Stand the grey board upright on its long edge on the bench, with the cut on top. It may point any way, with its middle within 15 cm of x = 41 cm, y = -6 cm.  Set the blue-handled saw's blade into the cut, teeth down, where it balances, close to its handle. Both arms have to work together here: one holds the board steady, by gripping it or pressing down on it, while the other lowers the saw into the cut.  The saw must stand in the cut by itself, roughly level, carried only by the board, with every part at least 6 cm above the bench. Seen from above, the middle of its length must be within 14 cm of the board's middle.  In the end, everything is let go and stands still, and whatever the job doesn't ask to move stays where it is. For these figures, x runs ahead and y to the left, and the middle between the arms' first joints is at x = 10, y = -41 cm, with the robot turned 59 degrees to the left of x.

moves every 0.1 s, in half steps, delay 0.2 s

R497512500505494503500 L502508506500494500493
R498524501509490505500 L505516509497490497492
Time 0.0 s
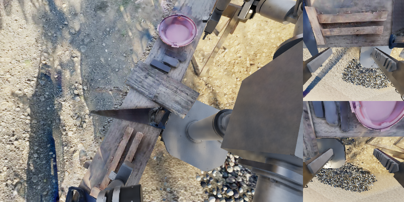C574 R578680407497600501543500590077e630636431 L468681215500600501544499590077e488636162

R498528501509488505500e521494506 L506518511497488497500e491482495
R498528501511488507500e523490509 L507518512497488497500e487474490
R501516504507492505500 L503510503499494498500
R500518500507492505500 L505510506499492498500
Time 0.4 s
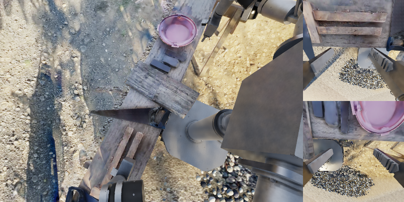C574 R577685407491599508536495593077e632637431 L469684218501600501536499593071e487635163

R497524500509488505500 L508516509497488497500e491484502
R499528498511486507500 L509518514497488497500e488478502
R499524498511488507500 L505514509496488498500
R501526492509490505500 L509516511496488498500
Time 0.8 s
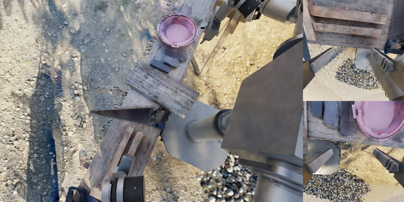C574 R576690407486598514528490596077e635643427 L471687222502600501529498596071e486634163

R498526491511488507500 L511516514497486497500
R497528490511486507500 L510516515497486497500
R498524491508490506500 L509514511497490500500
R499522493508490506500 L509514511497490500500e498500510
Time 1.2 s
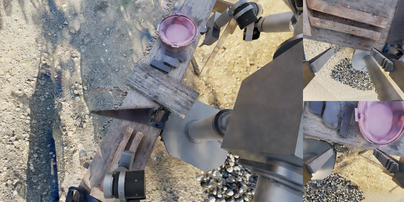C574 R575696405479596521518483597077e639662410 L472690225503600500517499598071e485634166

R498522488511488507500 L510516512497486497500e499502514
R499524486512486508500e538534433 L513516513497486497500
R500520490509490505500 L510512510496490498500
R501518489509490505500 L509512511496490498500
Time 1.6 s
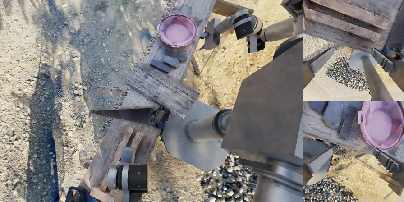C574 R575700402472593525510477597077e644669399 L474692228503600500509500600071e485635169

R499518486512486508500 L511514514496486498500
R500520482512486508500 L514514514497486500500
R501516486509490505500 L512512511497490500500
R503514487508490504500 L510510510496490498500
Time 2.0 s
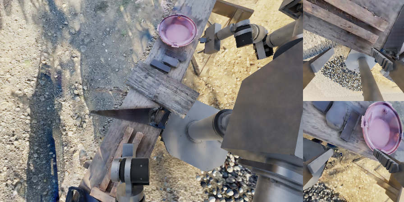C574 R574703399464589529503470595077e653671391 L476694232504600499498501600071e486638173

R503516482511486507500 L512510511496488498500
R502516480511486507500e537478532 L513512513497488500500
R503516482509488505500e521476545 L513512513497488500500
R505512483512488506500 L512510511497488500500
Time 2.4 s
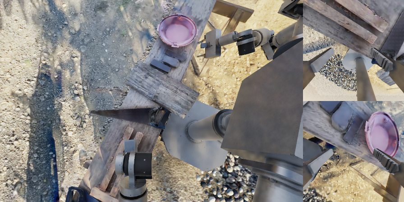C574 R574707395457585531496464593077e660669392 L478696236504600498490503599071e487640177

R505512481512486506500 L514508511497490500500
R505514478509486505500e515484524 L514510511496490498500
R504512479509488505500e507484528 L512510511496488498500
R503508487508492504500 L509508508497492500500
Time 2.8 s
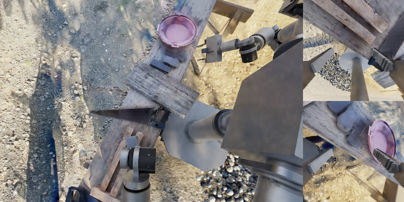C574 R574709390450580533489457590077e665666396 L481698239505600497481504598071e488642180

R506508485508492504500 L509506505497494500500
R506508479509490505500 L512508508497490500500
R505508478509490505500 L513508510497490500500e512516518
R505510478509490505500e505494506 L512508508497492500500e512516518
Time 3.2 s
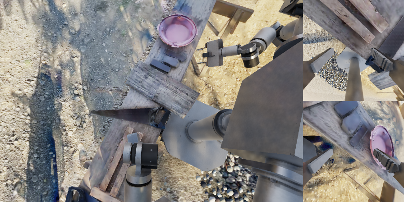C574 R574711385443575534485450585077e666665398 L483700242504600497473505596071e490644184

R507510477509490505500e506494508 L513508510497490500500
R508508478508488504500 L513508510497490500500
R507508477507490505500 L512506508497492500500
R507508477509490505500 L512506508497492500500
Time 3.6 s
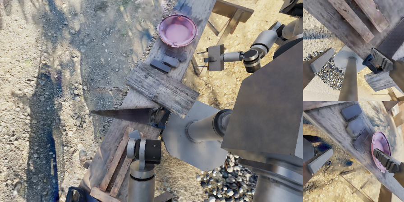C574 R575712380438571534481445581077e668664398 L485701245504600496466505594071e491646187

R507508477509490505500 L512508508497492500500
R507508477508490504500 L512508508497492500500
R508506481507492502500 L511506507497494500500
R506506482505494503500 L511506507497494500500
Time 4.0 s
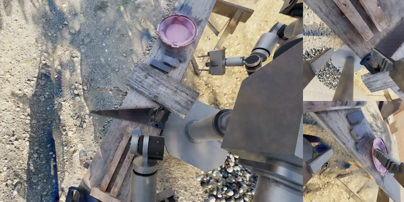C574 R576714375433566534478439576077e670664397 L488702248504600496460505591071e493647191

R508506478507492505500 L511506507496492501500
R508506475508490504500e516500485 L511506507497492503500
R507506477508492504500e515502483 L512506508498492501500
R508506475507492505500 L512508508497492500500
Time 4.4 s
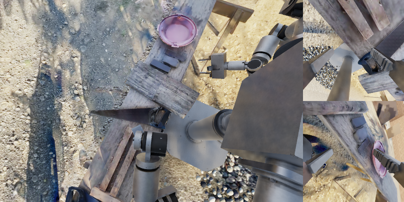C574 R578715369429563532475435572077e671664395 L489703250503600495454506589071e494649194

R508506475507492505500 L512508508497492500500
R506506485504494502500 L507504502
R504504486504494502500 L507504502497496500500
R506506479508492504500 L509506505498494501500
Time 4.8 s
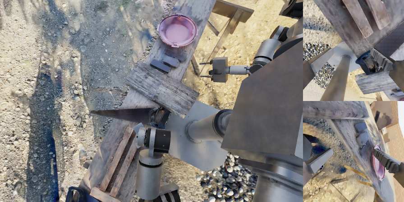C574 R579716365426559531474431568077e672665392 L492703252503600495449506586071e496650196

R508506475508492504500 L512508508498494501500e517514515
R507506477505492503500 L511508507497494500500e518514516
R507506477507492505500 L513506507497492500500
R508506475508492504500 L512506508498492501500
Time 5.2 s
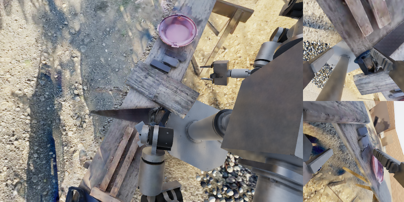C574 R580717359422555529472427562077e672666390 L494705255503600495444506583070e498652199

R508504481507494502500 L509506505
R506504482505494503500 L508506504497496500500
R505506478505492503500 L511508507497492500500
R505506475508492504500 L512508508498492501500
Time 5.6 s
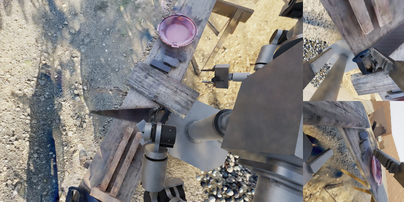C574 R581718354419552527471424558077e672667388 L496705257502600495440505580070e500653201

R505506475507492505500 L512508508498494501500
R507506477505492503500 L511508507498494501500
R507506477508494504500 L511508507498494501500
R505504481505494503500 L509506505497494500500
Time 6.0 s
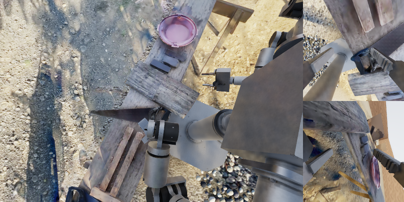C574 R582719348416548524470421553077e671668386 L498707259501600495436505576070e502654203

R502504477505492503500 L511506507497494500500
R502506477508492504500 L512508508498494501500
R503506475507492505500 L512510508498494501500
R504506476507492505500 L511510507498494501500
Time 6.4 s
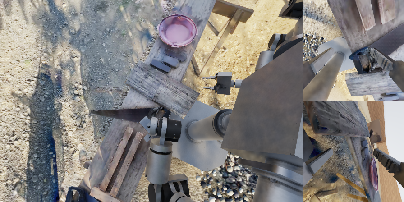C574 R583720343413545522469417547077e670669383 L500708262500600495432504573070e504655206

R503506475508492504500 L512510508498492501500e521512514
R503506475508492504500 L513510507498492501500e523512515
R502504480505494503500 L511508504498494501500
R500504482505494503500 L509508505498496501500
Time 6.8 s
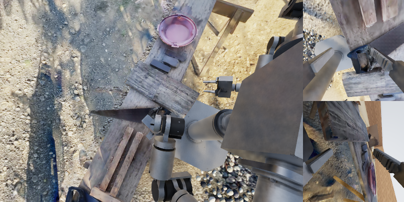C574 R583722336410540518470414541077e668670379 L503709265499600496427502568070e508657208

R498506478507494505500 L512510508498494501500
R498508476507492505500 L512510508498492501500
R498508476508492504500 L512510508498492501500
R497506477508492504500 L512510508498494501500e530512517
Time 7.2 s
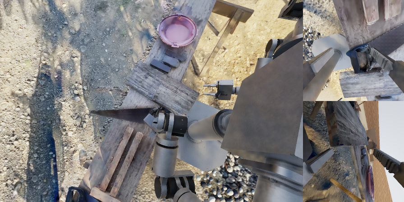C574 R583723332408537516471412536077e666671377 L504711267498600495423502564070e511658210

R497506477505492503500e480508491 L512510508498494501500e534514516
R499506483504494502500 L509508505
R496506485505494503500 L509510505498496501500
R492508481507492505500 L512512508498492501500
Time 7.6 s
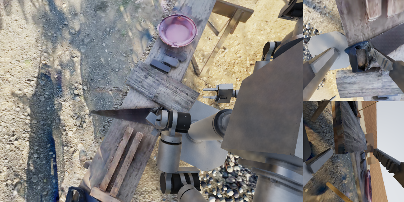C574 R582724326407534512471409531077e663673374 L507712270497600496421500561070e515660213

R491506476508492504500 L513512510498492501500
R492506478508492504500 L512512508500494503500e531512513
R492508478507492505500 L512512508500494503500e536514512
R489508478507492505500 L515512509500492500500
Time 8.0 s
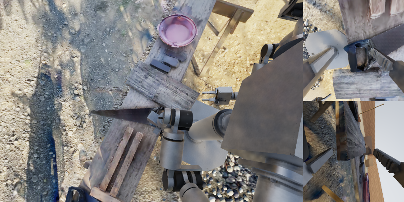C574 R580725321405530508473407525077e660674371 L509714273495600497417498555070e519661215

R494504487505496503500 L509508505
R493506488505496503500 L508508504498496501500
R487508484507492502500 L509512508500494503500
R485508481508492504500 L512514511498494501500e534508513
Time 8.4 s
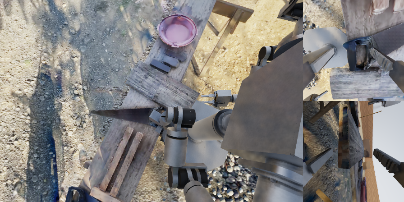C574 R578726317404527505475405520077e657674368 L511716275495600497414497551070e524662217

R485510481507492505500 L513512510498494501500e538508515
R486508480507492505500 L515512509501492502500
R486508483507492505500 L511512507501494502500
R489506486505494503500 L509510505498496501500
